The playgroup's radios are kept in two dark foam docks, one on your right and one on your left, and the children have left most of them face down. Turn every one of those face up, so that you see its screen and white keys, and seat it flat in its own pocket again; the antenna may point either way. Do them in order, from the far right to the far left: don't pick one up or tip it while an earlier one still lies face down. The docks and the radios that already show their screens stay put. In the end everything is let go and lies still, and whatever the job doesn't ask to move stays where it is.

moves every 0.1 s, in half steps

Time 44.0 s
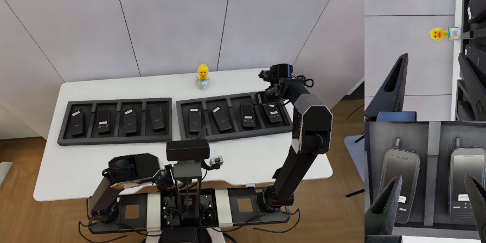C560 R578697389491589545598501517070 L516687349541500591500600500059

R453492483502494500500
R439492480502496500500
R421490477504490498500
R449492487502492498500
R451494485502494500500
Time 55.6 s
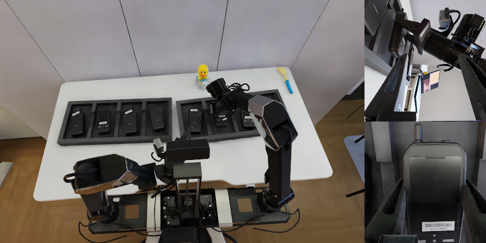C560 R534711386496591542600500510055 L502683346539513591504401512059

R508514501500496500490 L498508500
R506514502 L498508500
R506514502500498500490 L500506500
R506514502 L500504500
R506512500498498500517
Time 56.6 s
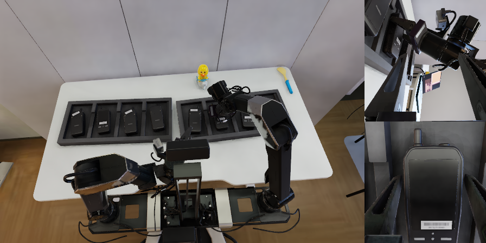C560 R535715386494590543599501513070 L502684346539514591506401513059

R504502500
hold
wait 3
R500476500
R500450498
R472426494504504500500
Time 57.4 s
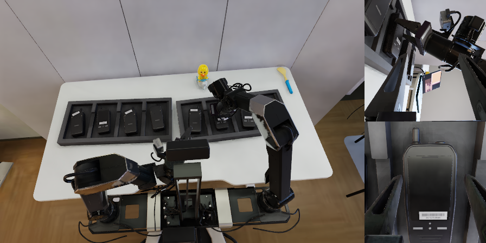C560 R535709385495591541599500511070 L502684346539514591506401513059

R445418484508508503500
R417424475510508501500
R412430470510508501500
R406438470510506501500
R408446468508508501500
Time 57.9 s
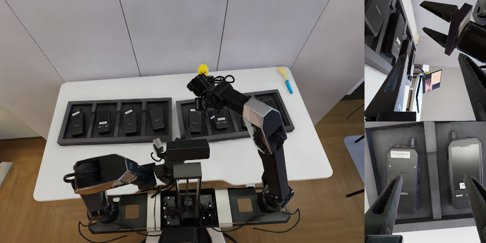C560 R518691379499588548600501500070 L502684346539514591506401513059

R418454473508506501500
R429462477508504501500
R459480487
R480494495
R496500498
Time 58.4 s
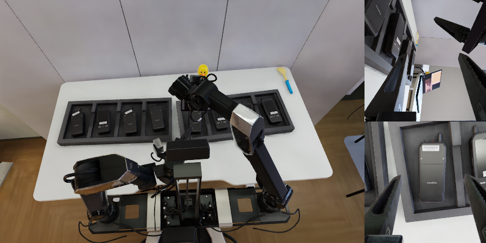C560 R507685376500586552600502498070 L502684346539514591506401513059

hold
hold
hold
hold
hold
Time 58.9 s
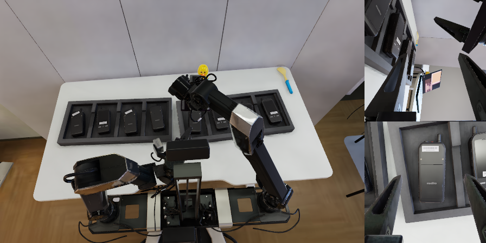C560 R507685376500586552600501497070 L502684346539514591506401513059

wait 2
R500530504496498500500
R499560508490498499500
R504560504490500497500
R507558510492500499500
R503566514490498501500
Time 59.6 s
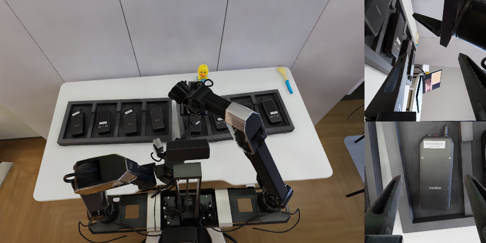C560 R506698377500589546600501499070 L502684346539514591506401513059

R507572514488500499500
R507570520494502500500
R505576522
R505560518
R505540514
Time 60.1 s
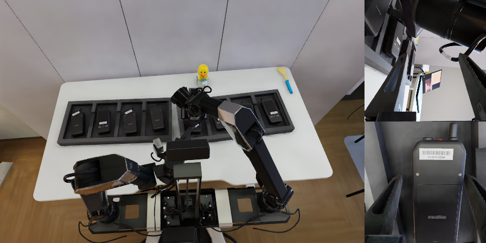C560 R507713381501590543600500498070 L502684346539514591506401513059

R503518510498500502460
R504506506498500502460
R500502504500500502460
R500502502500500502460
R502472502500504502460
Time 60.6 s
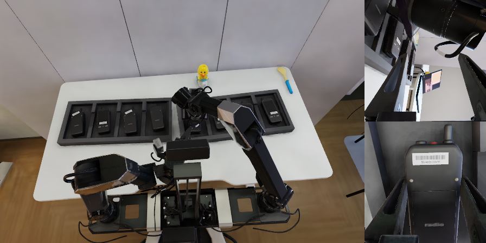C560 R507714381501591542600500498054 L502684346539514591506401513059

R506444500500508502460
R530418496502522502490
R553404491506534504490
R571404485504538502490
R577408483504538502490
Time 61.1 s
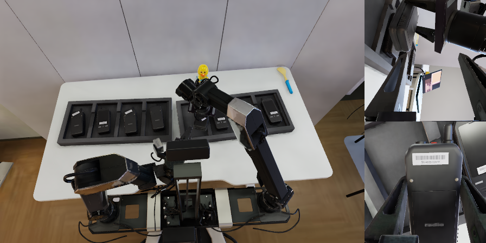C560 R518698378512591539597499474054 L502684346539514591506401513059

R569424486504532502490
R557438490504526502490
R532462496504514502490
R512482501504504502490
R504492502
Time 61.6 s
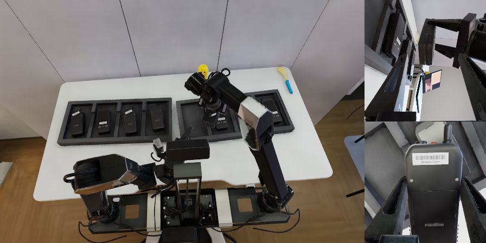C560 R527689375517591538592499460054 L502684346539514591506401513059

R502494502
R502492504
R502492504
R502492502
R502496502
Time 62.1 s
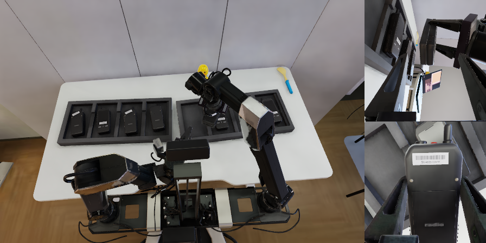C560 R528688375517591538592500460054 L502684346539514591506401513059

hold
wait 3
L525504512506500496500
L549508523514500493500
L564516534516500493500
L566520540514500495500
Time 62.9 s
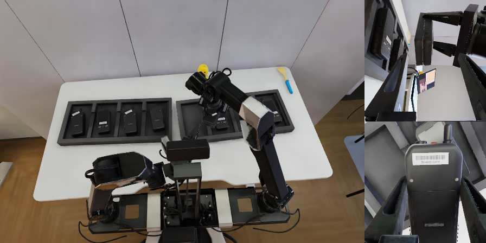C560 R528688375517591539592500460054 L511684350540504592502400504059

L550516535510500495500
L542512539
L539508543
L530502538
L518502529
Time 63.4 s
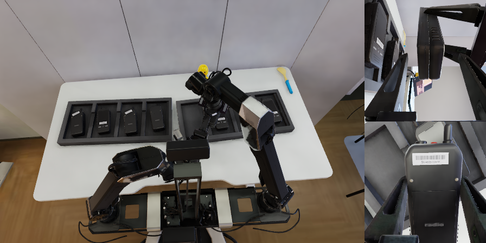C560 R528688375517591539592500460054 L520687359540500592500400500059

L509500517500500500460
L503498510500498500460
L502496504500500500460
L502494502500500498473
R500500498500500500529 L502482502505500508474
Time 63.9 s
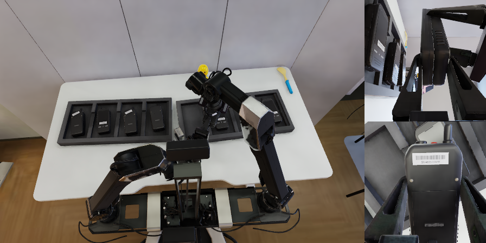C560 R528688376517591539592500460057 L521687360540502592503400500027

R498500498500500500529 L502472502509500517474
R498500498498500500522 L502472500525500550490
R500502498498500500505 L500468500539500577490
L502476500543502587490
R500504498 L502480498544502591490
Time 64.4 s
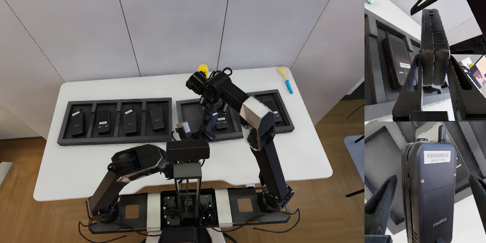C560 R528687376517591539591500460081 L521686361539503592564428475027

L502482498546502591490
L502482498546502591490
L502484498544502591490
L502486498544502591490
L502486498544502593490
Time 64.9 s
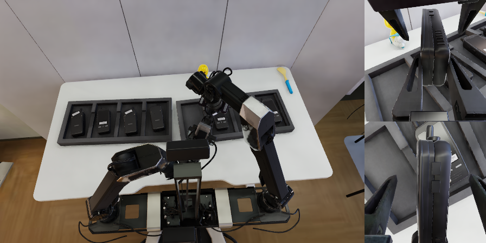C560 R528688375517591539591501460081 L520686361539502592590522461027

L502486498544502593490
L502486498544502593490
L502484498546502593490
L502484498544502591490
L502484498542500589490
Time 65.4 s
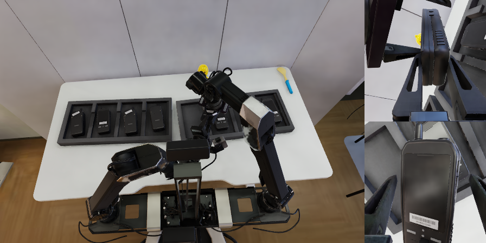C560 R528688375517591539591501460081 L520686361540503592528595485027

R500500500500500500460 L502484498534500568490
R500500500500500500460 L502482500525502544490
R500500500500500500460 L502482500513500519490
R500500500500500498460 L500482500506500502490
R502502500498500498460 L502484498
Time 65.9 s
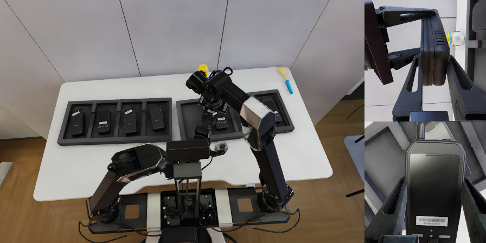C560 R527687376515591539591502459054 L520686361540502592499600498027

R502504500498500498460 L502484498
R502504500 L500498496504500498534
R500504498 L498510496504500498534
R490504503500498500490 L475510478500498496539
R480500507502494502490 L452514461496498500520
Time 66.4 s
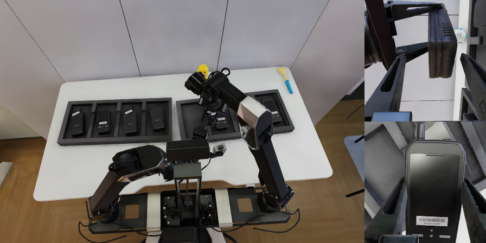C560 R527689376517591537592499460054 L517687359539501592499600500067

R480496507504494502490 L464504464496500500508
R472502506502488502490 L453492481493492488500
R461508510502480502490 L436492494487484477500
R469506508504486504490 L452496495491488485500
R467510508504486504490 L452494503491488487500
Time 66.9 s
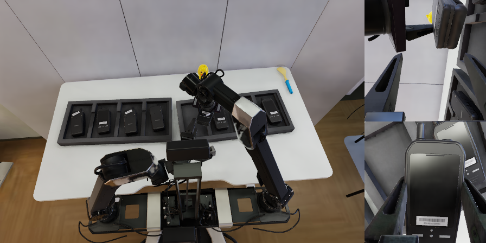C560 R521692378514591539595498470054 L506686355532503595511599493071

R463516508502478502490 L435498510485482481500
R469508508502484504490 L449496509489486487500
R472514506502486504490 L449492513491486485500
R465522510502480504490 L435496518485482479500
R472514506502484504490 L449498515489486487500
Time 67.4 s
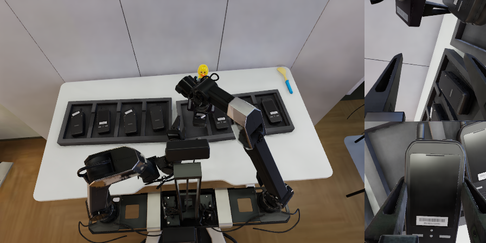C560 R515698380507591540599498485054 L493687358520511597526595484071

R474516504502484504490 L449490517491486485500
R469524508504480504490 L436496522487482479500
R478516505504486504490 L449496519491486487500
R480516501502484504490 L451492519491486487500
R476522504504480504490 L440496524485482481500
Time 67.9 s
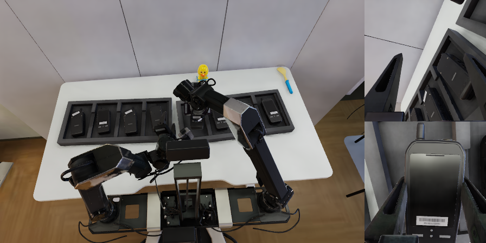C560 R510705381501591541600499500054 L480687363509519598541589479071

R482514505504486504490 L453492521491486485500
R486514501502488504490 L461488518493488486500
R486512503504488504490 L461494518491488483500
R490514503502488504490 L459494519491488487500
R490508501502490504490 L469492516495490490500
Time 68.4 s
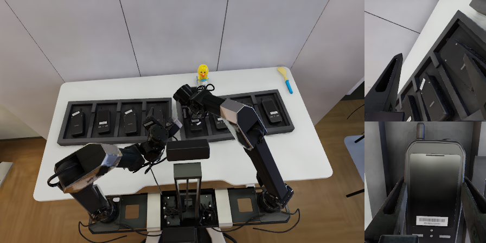C560 R507713381497592540599498511054 L470686367501526596553582477071

R492500503504496504490 L475494512497492490500
R494498504504498504490 L479498511495494492500
R494496504504500504490 L481498509496494494500
R494496504 L485494509496494494500
R494498506 L486498507496496494500
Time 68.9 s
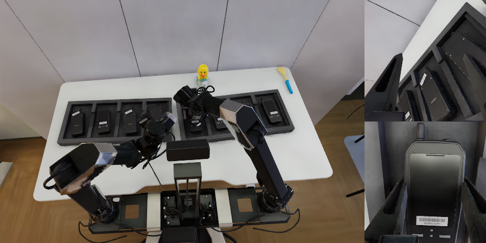C560 R507714381496591540599499512054 L465686370498530595558578477071

R494500506 L486496507498496494500
R492498505 L488498505498496494500
R492500503504500504517 L494500504
R494500506504500504517
R494500504502498504514
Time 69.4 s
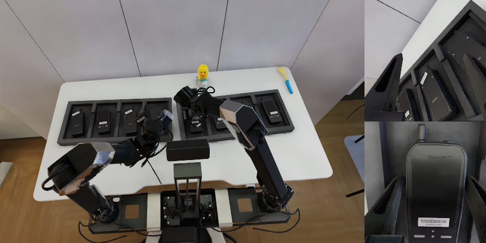C560 R507715382495591541599500513069 L464686370497531595560577477071

R496496502
R496496502
R496494502
R496494502
R496496502
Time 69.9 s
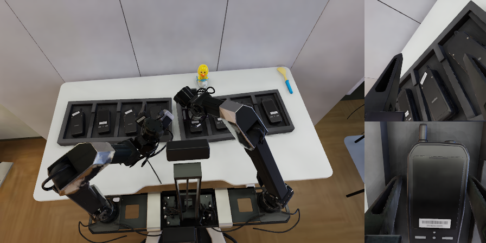C560 R506715382494591541599500513070 L464685370497531595561576477071

hold
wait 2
R500470500 L500502502494494494500
R500444500 L500504506489488485500
R494432498503506512489 L501504510489484485500
R493436492507510522489 L501506510487484485500
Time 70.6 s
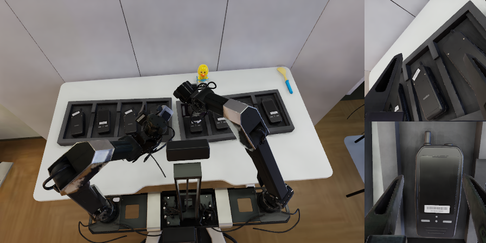C560 R505706381490590543599506511063 L464686371493538592571567477071

R495448484506512528494 L501510508487486487500
R493458482506514532500 L501508510487486487500
R493464478506514532500 L501508510487484485500
R492468473508514533500 L501508510487484485500
R490470467508514533500 L503508510487486485500
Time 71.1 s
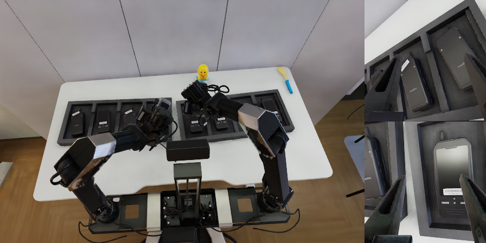C560 R503696377471581551594534499060 L463688373487550586583553482071

R486474463506512532500 L503510510487486485500
R486478463506512532500 L501510510487486485500
R486480463506512532500 L501510510487486487500
R486482461506512532500 L501510510487484487500
R486482461508514533500 L503510508487486485500
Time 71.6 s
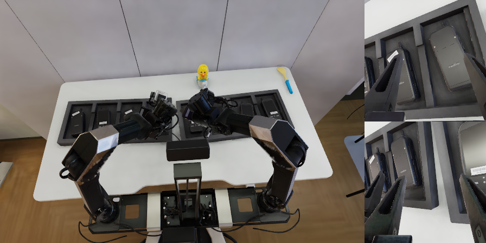C560 R499690369455567560578561490060 L464689375484561578592538489071

R487486459508514533500 L503510510487486485500
R487488457506512532500 L501510510487484485500
R487490457506512532500 L501510510487484485500
R485490459506512532500 L501510510487486487500
R485494457506512530500 L501510510487486485500
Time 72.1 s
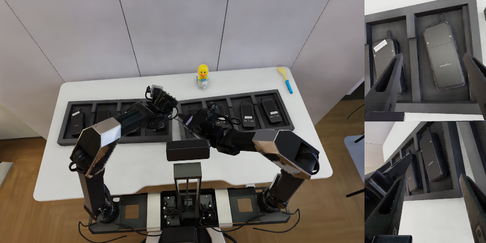C560 R495686361446548570554583485060 L464691376485572568597523498071

R485494457508512531500 L501510510487486485500
R483496457508512533500 L501512510487486485500
R483498457506512532500 L501512510487484485500
R490502471503506518500 L499508508492490494500
R490508473501504514500 L501508508492494494500
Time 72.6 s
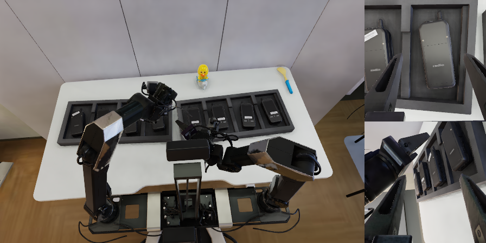C560 R492683352444529578530594486060 L464692378487579559599511508071

R491502477503510520500 L504508504491492489500
R488506471503506518500 L500508506493490492500
R491508481501502508500 L500506506496494498500
R495506486502504506500 L500506504496496498500
R495502488501506510500 L502506504494496496500
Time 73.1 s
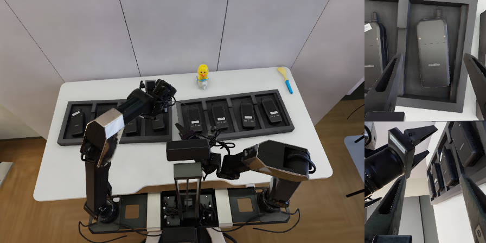C560 R490683348446520582516598487060 L465693379489583555599505513071

R491506483501504510500 L500506504494494494500
R493506484501504510500 L500508504494494494500
R493506484501504512500 L500508504494496496500
R495506486501504508500 L502506504496496498500
R497506492 L502504502
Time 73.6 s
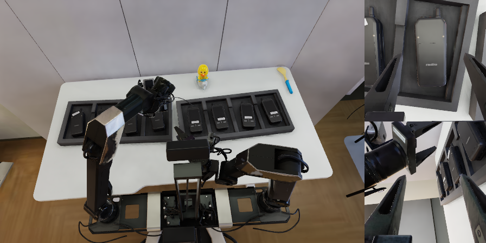C560 R489683345447514584507599488060 L465693379490585551598501518071

R498504496 L500504500
L500504500
L500504500
hold
L499530508494498500500
L499556514488498497500
L497576518486496499500
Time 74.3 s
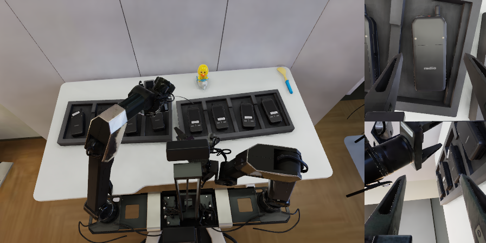C560 R489683345447514584507599488060 L465699381491588547598500518071

L495582520484496499500
L497556514488498499500
L493544516
L497542516
L495538514
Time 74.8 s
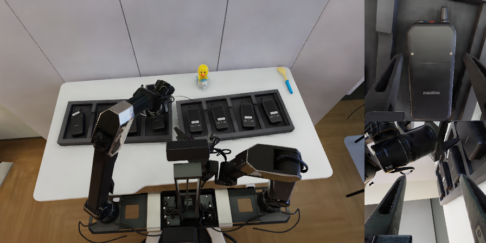C560 R489683345447514584507599488060 L464712385491590542598500520071

L495532508
L498516506500498500460
L500508502500500500460
L500504500500500500460
L500504500500500500460
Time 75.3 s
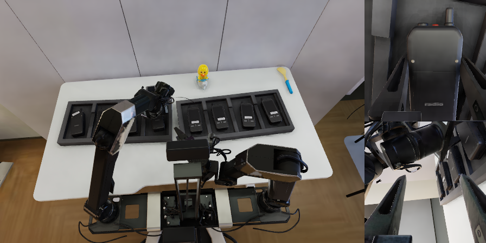C560 R489683345447514584507599488060 L464715386491590542598501520054

L500478498500496500460
L500452496500492500460
L495422480502482500490
L492404465506470498490
L491402447504468498490
